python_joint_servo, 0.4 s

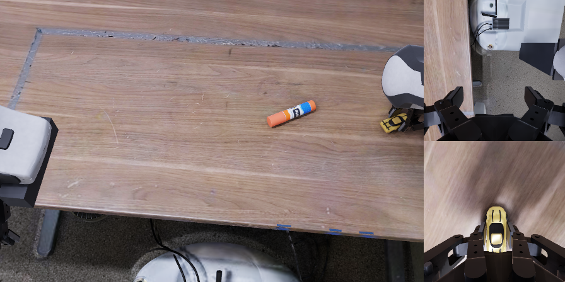R joints -25 47 15 -91 -16 135 13, 678 -387 24, -1 0 -100, -87 -49 1, 28. L joints 1 -40 -1 -154 0 112 45, 324 250 294, -3 1 -100, -100 -1 3, 85. Camera 175 -17 814, 46 5 -89, 10 -99 0
right.servo_j([-0.429, 0.812, 0.266, -1.594, -0.283, 2.361, 0.236])
right.gripper.move(0.028)
left.servo_j([0.009, -0.700, -0.016, -2.692, 0.004, 1.962, 0.777])
left.gripper.move(0.085)

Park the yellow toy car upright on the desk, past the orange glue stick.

right.servo_j([-0.434, 0.824, 0.270, -1.585, -0.286, 2.370, 0.220])
right.gripper.move(0.000)
